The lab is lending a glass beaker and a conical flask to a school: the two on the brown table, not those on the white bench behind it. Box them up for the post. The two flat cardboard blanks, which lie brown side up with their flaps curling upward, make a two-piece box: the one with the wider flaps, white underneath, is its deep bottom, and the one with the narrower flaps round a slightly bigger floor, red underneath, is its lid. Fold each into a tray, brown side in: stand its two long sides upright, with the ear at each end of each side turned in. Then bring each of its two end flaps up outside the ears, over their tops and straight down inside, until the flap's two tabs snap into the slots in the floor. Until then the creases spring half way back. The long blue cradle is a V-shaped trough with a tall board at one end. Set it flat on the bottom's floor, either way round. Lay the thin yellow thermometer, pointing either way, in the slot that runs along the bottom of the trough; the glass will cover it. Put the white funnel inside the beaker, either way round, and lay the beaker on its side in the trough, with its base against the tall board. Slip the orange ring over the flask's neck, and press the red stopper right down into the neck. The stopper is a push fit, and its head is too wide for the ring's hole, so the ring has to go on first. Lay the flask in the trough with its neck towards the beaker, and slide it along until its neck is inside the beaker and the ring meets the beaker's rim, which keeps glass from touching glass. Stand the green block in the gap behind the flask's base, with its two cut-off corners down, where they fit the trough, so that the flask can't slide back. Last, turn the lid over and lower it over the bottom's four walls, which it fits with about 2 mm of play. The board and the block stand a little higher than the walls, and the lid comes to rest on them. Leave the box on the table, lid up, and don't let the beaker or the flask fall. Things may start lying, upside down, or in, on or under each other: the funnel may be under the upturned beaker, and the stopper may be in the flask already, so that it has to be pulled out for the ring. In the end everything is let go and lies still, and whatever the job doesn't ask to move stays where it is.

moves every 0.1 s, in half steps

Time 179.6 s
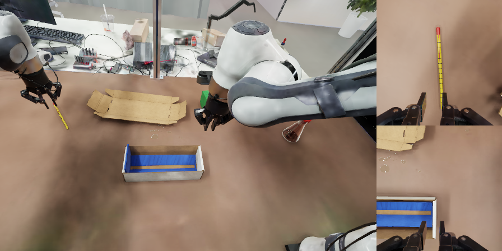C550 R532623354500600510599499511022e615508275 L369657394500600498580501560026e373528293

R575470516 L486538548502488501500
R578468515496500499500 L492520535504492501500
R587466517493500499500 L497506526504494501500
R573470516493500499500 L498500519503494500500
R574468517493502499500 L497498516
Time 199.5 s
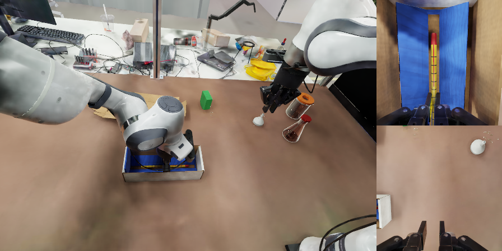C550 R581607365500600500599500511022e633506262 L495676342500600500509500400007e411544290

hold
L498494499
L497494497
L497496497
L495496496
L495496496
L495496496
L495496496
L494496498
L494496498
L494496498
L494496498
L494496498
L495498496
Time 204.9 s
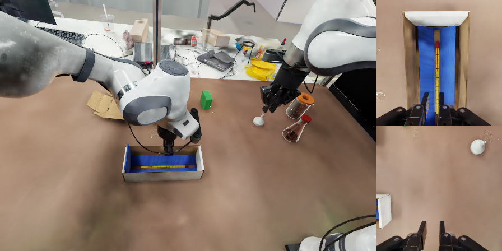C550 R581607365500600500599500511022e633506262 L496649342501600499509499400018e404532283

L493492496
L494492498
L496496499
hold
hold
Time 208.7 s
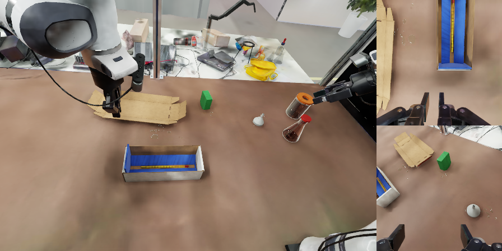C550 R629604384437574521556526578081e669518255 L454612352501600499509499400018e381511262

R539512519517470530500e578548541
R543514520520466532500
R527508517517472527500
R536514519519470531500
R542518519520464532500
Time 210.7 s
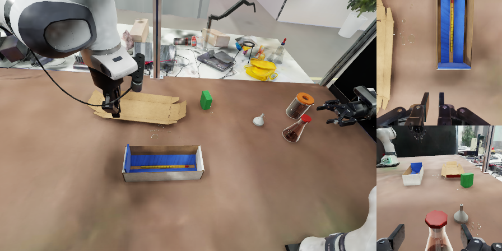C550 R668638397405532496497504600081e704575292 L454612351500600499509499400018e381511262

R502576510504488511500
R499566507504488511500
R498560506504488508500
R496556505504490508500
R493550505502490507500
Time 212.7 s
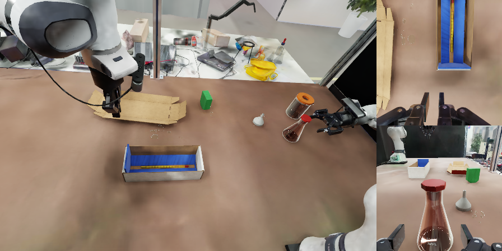C550 R670655399404527489489501599081e698590306 L454612352500600499509499400018e381511262

hold
hold
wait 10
R497498497
R496498499
R496498499
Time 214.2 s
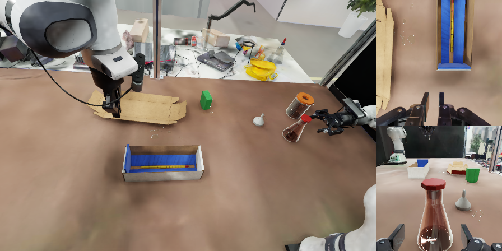C550 R670655399404526489489500599081e698590306 L454612352500600499509499400018e381511262

R496498499
hold
hold
hold
hold
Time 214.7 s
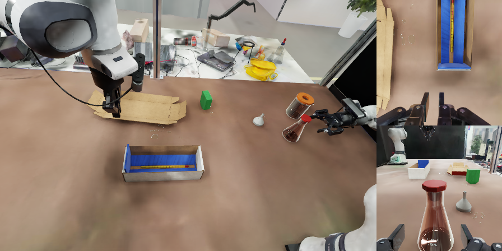C550 R670654399404526489489500599081e698590305 L454612352500600499509499400018e381511262

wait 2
R474510500
R454518496
R448518494
R449518489
R455512489
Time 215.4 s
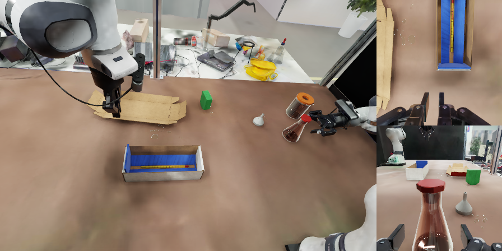C550 R662657399404524490489500599081e699590303 L454612352500600499509499400018e381511262

R463510488
R476506488
R481504489498500493500e504464493
R485504490498500493500e501464496
R485504490498500493500
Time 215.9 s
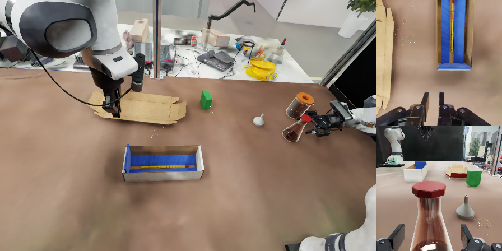C550 R656658399403523490490499599081e700589301 L454612352500600499509499400018e381511262

R486508489498498493500
R486512489498498493500
R488514490498500493500
R492512491498500493500
R499510489499500494500
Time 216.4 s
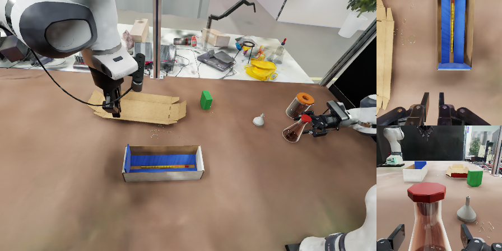C550 R653659398403523490490500599081e701588301 L454612352500600499509499400018e381511262

R503508490499500494500
R508506491501500493500
R509506492499498492500
R508506494499498492500
R505506494499498494500
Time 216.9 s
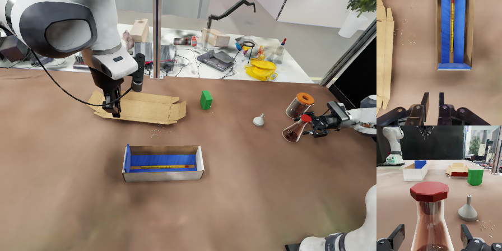C550 R653659397404525490490501600081e701586300 L454612352500600499509499400018e381511262

R503506497501498496460
R500506500500498497460
R497504503500498497460
R496504505500500500460
R496502505500500500460
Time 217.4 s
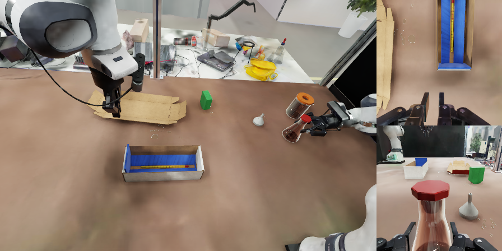C550 R654659397404527490489501599052e701584301 L454612352500600499509499400018e381511262

R499502502500500500460
R500502500500500500460
R500502500500500500460
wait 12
R494472501
R488442498
R463428495500496500490
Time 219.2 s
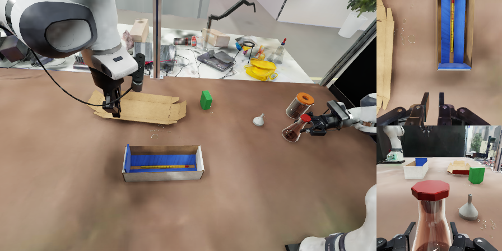C550 R653658397404527489489500599052e700583301 L454612352500600499509499400018e381511262

R440416492499494502490
R431418487499494502490
R419426482497494500490
R414434478496494502490
R411436476496494502490e508464475
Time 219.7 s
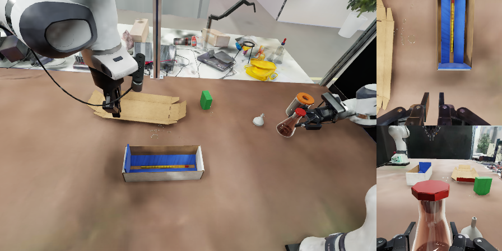C550 R639649397405527484483499599052e700577301 L454612352500600499509499400018e381511262

R435446478e508474475
R434452479496496502490
R433458478497494500490
R430462478496494499490
R420464478497492497490
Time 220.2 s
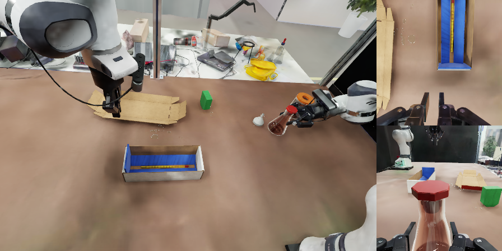C550 R625645394405525480479499598052e699576301 L454612352500600499509499400018e381511262

R413468480497490497490
R414472481498490496490e495490506
R410476483498490496490e493494512
R407478483498490496490
R409478484497490497490
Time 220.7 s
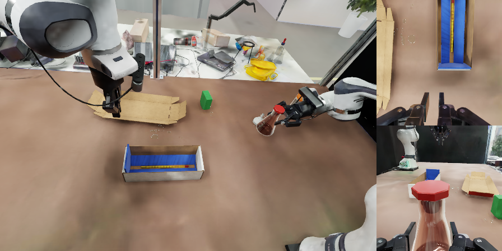C550 R608644391407526473472499596052e698575304 L454612352500600499509499400018e381511262

R408480486497490497490
R405480489498490499490
R408478489498490499490
R407478490498490499490
R407478490498490499490e484518528
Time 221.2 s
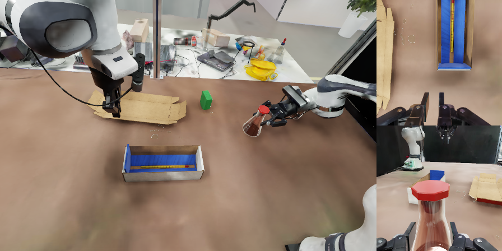C550 R591644388410527466465500594052e693575310 L454612352500600499509499400018e381511262

R408478492497492500490e483522527
R405476492499492502490
R404476493497492503490
R407476493497492503490
R406476495497492503490
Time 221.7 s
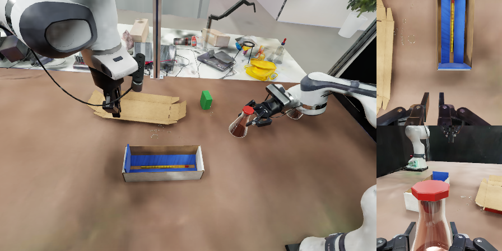C550 R573644386412527460459500591052e688576318 L454612352500600499509499400018e381511262

R403474495499492502490
R406474498499492502490
R404474496499490502490e462528539
R405474499497490503490
R408476502497492503490
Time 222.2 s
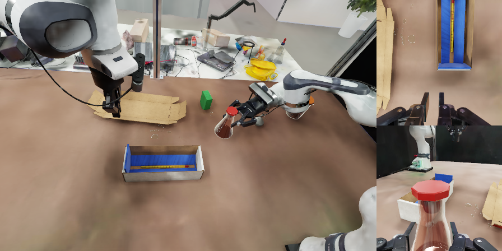C550 R555644382416528454452500588052e680578325 L454612352500600499509499400018e381511262

R407478506497492503490
R404478506497492503490
R410478509496492502490
R407482509496492502490
R407486509496494502490
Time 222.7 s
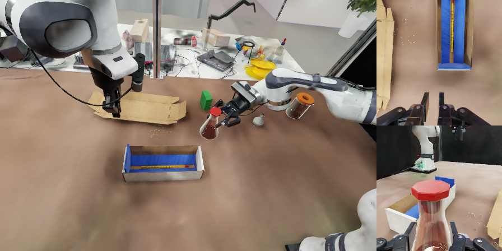C550 R538645379419528448446500584052e669581333 L454612352500600499509499400018e381511262

R414488510497494503490
R413494508496496505490
R411502510495498503490e431526534
R409508510495498503490e425524531
R433504512
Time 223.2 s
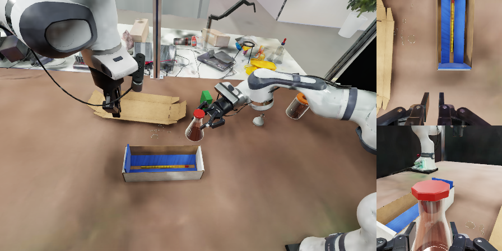C550 R522648377422528444442500581052e658585339 L454612352500600499509499400018e381511262

R433506512
R436506515496500505490
R439508514496500505490
R444506514496500505490
R457512514496502505490
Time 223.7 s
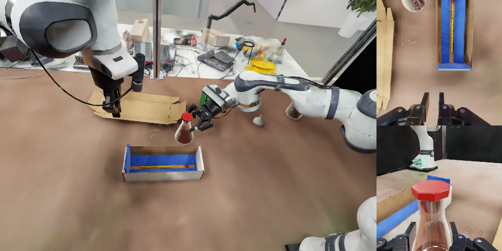C550 R511653376423529443440501580052e648588342 L454612352500600499509499400018e381511262

R473514517496502505490e465514508
R485512518496502505490e475510505
R492508519498502506490
R493502518498502506490
R493494515495502506490
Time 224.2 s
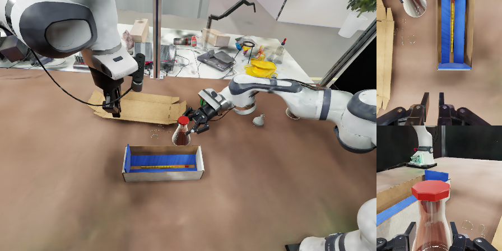C550 R509659377423529443440501580052e644590343 L454612352500600499509499400018e381511262

R491492514495502506490
R493498512496502505490e485504503
R493504512496502505490e482504503
R494504511
R492502509
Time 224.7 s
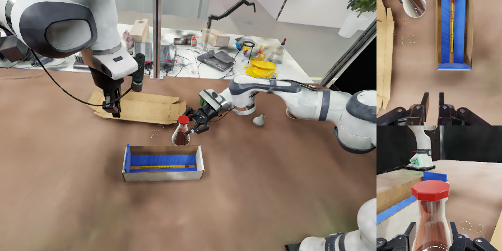C550 R509659377422527443442501581052e644590343 L454612352500600499509499400018e381511262

R494502508
R492502509
R494502508
R494502508
R494502508
R494502508
R494502508 L524508509504484498505
R494502508 L549516520505470497505
R494502508 L571524527508458494508
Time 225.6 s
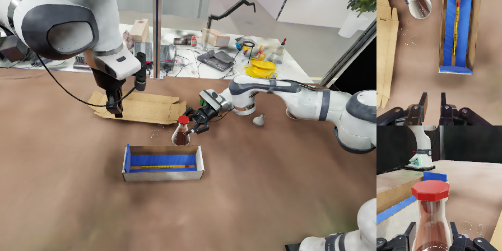C550 R509659377422527443442501581052e644590343 L457613352501600502518501402023e382511263

R494502508 L586530535506454492505
R494502508 L593530541505452491509
R494502508 L595530548506450489506
R494502508 L596528551506448489509
R492502509 L594528552506448489505
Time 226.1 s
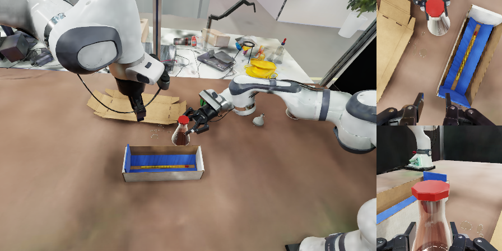C550 R509659377422527443442501581052e644590343 L471618357506600507547504412037e387515270

R494502508 L594528552506448492508
R494502508 L593528554506448492505
R494502508 L595530555508448491510
R494502508 L596530556508448491505
R494502508 L595530558508448491509
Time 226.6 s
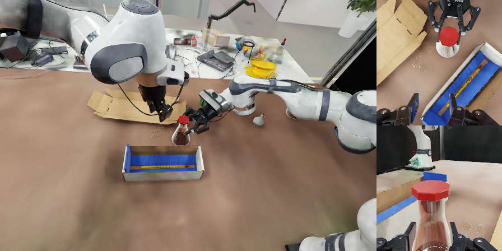C550 R509659377422527443442501581052e644590343 L486623363508599514573503432049e395522277

R494502508 L595530558508448491505
R494502508 L592528555509452492509
R494502508 L582526552508456494505
R494502508 L573522547508464494500
R494502508 L552514541507474495500
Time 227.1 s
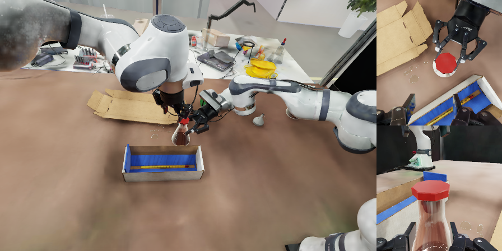C550 R509659377422527443442501581052e644590343 L499627368509598520589501454059e404530282

R494502508 L543510536505480497505
R494502508 L537508533505482497505
R494502508 L534506531504482498505
R494502508 L532506527506484499500
R494502508 L531506526504486501500
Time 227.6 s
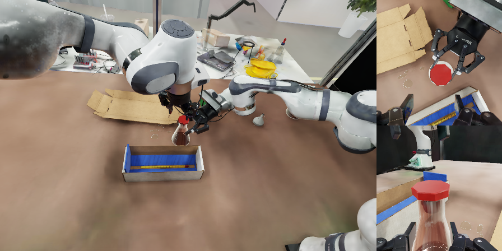C550 R509659377422527443442501581052e644590343 L505629371509597522593499464063e408535283

R494502508 L528508523504486501500
R494502508 L526506522504486501500
R494502508 L522506521503488503500
R494502508 L516504518503492503500
R494502508 L510502516502494504500
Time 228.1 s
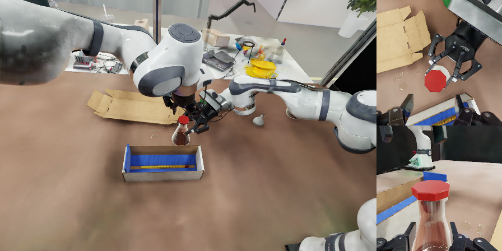C550 R509659377422527443442501581052e644590343 L508630373509597524595498470063e411537284

R494502508 L506500515
R494502508 L504500514
R494502508 L504500511
R494502508 L504500508
R494502508 L505500507
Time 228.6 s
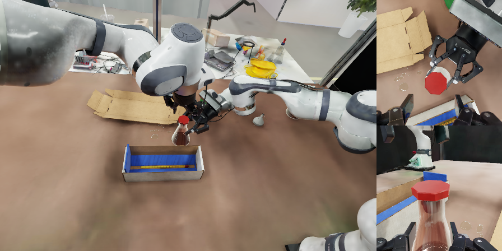C550 R509659377422527443442501581052e644590343 L508630374508597524596499471063e412539284

R494502508 L503500505
R494502508 L502500504
R494502508
R494502508
R494502508
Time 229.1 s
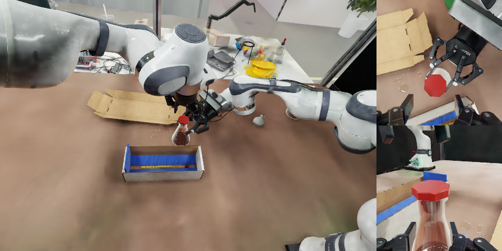C550 R509659377422527443442501581052e644590343 L509630375507597525596501471063e413540285

R494502508
R494502508
R494502508 L499522507500506500500
R494502508 L501540514500510500500
R494502508 L502542517498510499500
R494502508 L506544521500508497500
R494502508 L511542522501508496500
R494502508 L515538520502508494500
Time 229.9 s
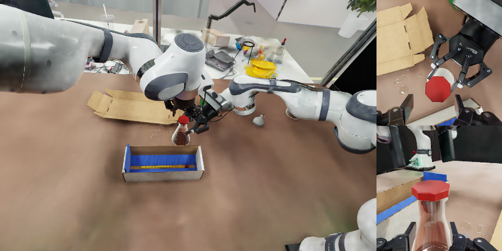C550 R509659377422527443442501581052e644590343 L508637376506597524595502470063e414543286

R494502508 L514534517502506494500
R494502508 L513528516501506496500
R494502508 L511518515503506497500
R494502508 L510514516503506497500
R494502508 L510514516504506495500
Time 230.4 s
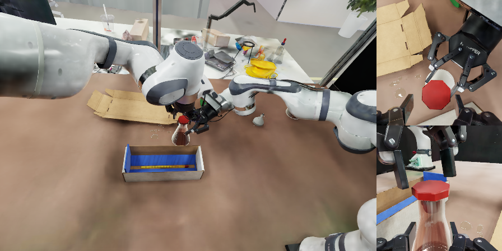C550 R509659377422527443442501581052e644590343 L509642377506597524595502470063e415546288

R494502508 L511516515502506494500
R494502508 L511520515501506496500
R494502508 L510518513501506496500
R494502508 L508512512501506496500
R494502508 L510506510501506496500
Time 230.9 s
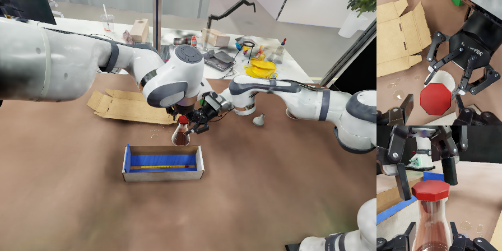C550 R509659377422527443442501581052e644590343 L509645378506597523595502470063e416548289

R494502508 L510502510502506494500
R494502508 L508500509502506494500
R494502508 L508500509501506496500
R494502508 L503502505
R494502508 L503502503500504497460
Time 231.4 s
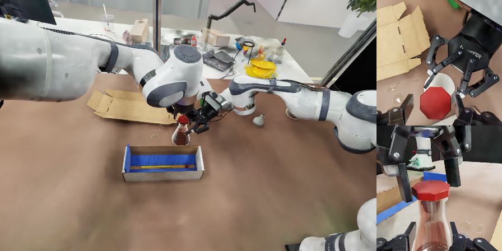C550 R509659377422527443442501581052e644590343 L509645380507597525595501468062e416548289

R494502508 L504502498500502497460
R494502508 L504500495498500499460
R494502508 L502500494498500499460
R494502508 L499502494497500500460
R494502508 L499502494497500500460
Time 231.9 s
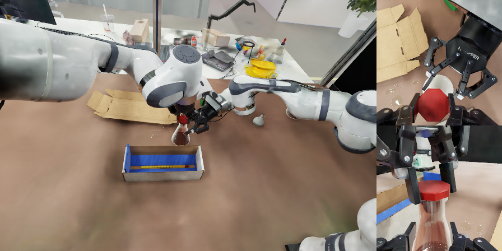C550 R509659377422526443442501581052e644590343 L510645380508596525594500467044e416549289

R494502508 L499502494497498500460
R494502508 L499502494
R494502508 L499502494
R494502508 L499502494
R494502508 L499500494
R494502508 L499500494
R494502508 L499500494
R494502508 L498502496
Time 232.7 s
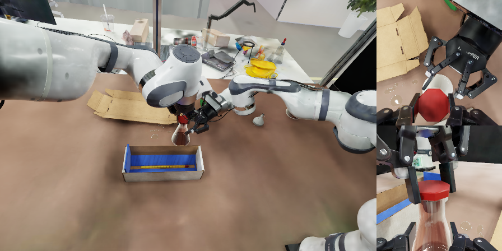C550 R509659377422526443441501581052e644590343 L510645380509597524595500467044e416549289

R494502508 L498502496
R494502508 L498502496
R494502508
R494502508
R494502508
R494502508
R494502508
R494502508
R495502509
R495502509 L498492499
R495502509 L498482499
R495502509 L498472499
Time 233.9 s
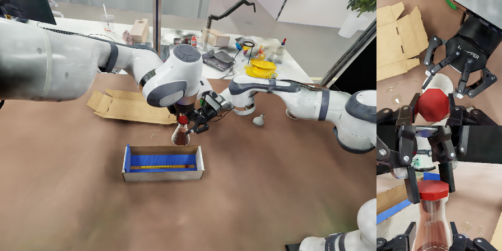C550 R509659377422526443441501581052e643590343 L510645379508597524595500468044e416549289

R495504509 L500462500
R497504510 L500452500
R498504512 L502444501
R501504511 L504436501
R500504510 L504434501
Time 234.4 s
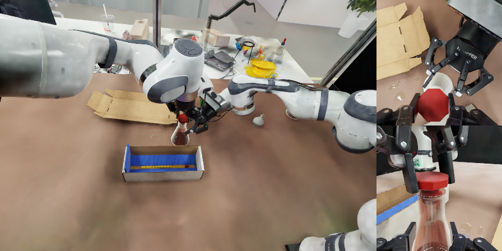C550 R508659377422526443441501581052e643590343 L509641379507597523595501468044e415548289

R500504510 L504446501
R500504510 L503458503
R500504510 L499470507
R500504510 L497476513506502499490
R500504510 L497480513506502499490
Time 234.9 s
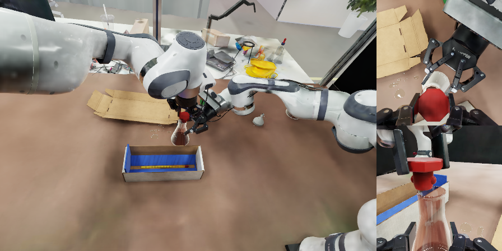C550 R508659377422526443441501581052e643590343 L510636378508597522595500469044e415546288

R500504510 L495484512
R500504510 L495490509
R501504508 L496496507
R501504508 L496502505
R501504508 L499504502
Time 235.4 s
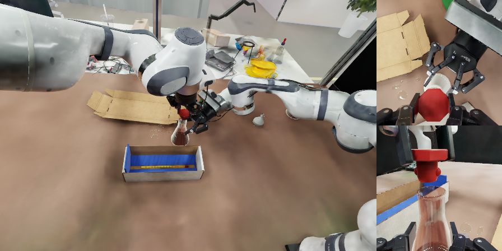C550 R508659377422526443441501581052e642591343 L510634379508597524595500468044e414545288

R501504508 L500504500
R501504508 L501504498
R501504508 L501504498
R501504508
R501504508
R501504508
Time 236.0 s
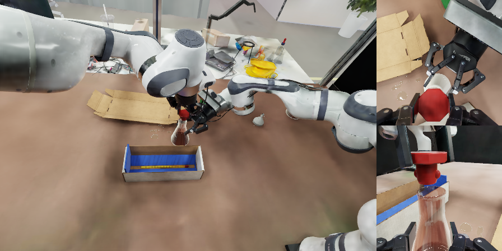C550 R508659377422526443441501581052e642591343 L510635379508597524594501467044e415545288

R501504508
R501504508
R501504508
R501504508
R501502508 L494472498
R501502506 L488446498
R499500504501500498514 L460446492
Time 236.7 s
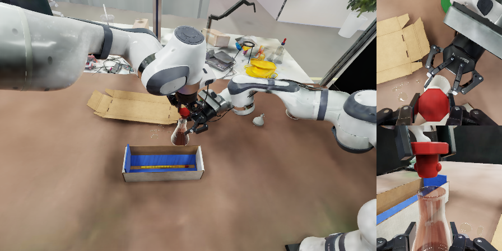C550 R508659377422526443441501581052e642591343 L510632380509596526594500467044e414543287

R499500504 L429460483
L410480477
R499496502503500500524 L398492473
R498490499502500501516 L395496470
R500486497502500501515 L400496467
